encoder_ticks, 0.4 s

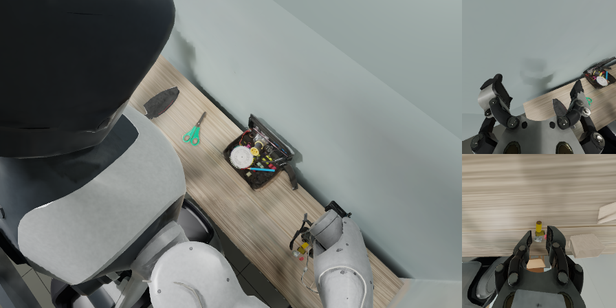R joints -4 -11 -26 -107 6 30 49, 284 -387 41, 0 0 -100, -2 -100 0, 29. L joints 96 -72 -149 -118 14 -50 -70, 353 448 356, 90 -37 -25, -38 -92 -1, 121. Camera 66 -265 994, 24 25 -94, 72 -69 0
2005,1922,1757,826,2113,2392,2610,29,3144,1229,358,702,2207,1483,1251,121

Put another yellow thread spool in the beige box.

1989,1904,1752,846,2124,2387,2586,29,3144,1229,358,702,2207,1483,1251,121
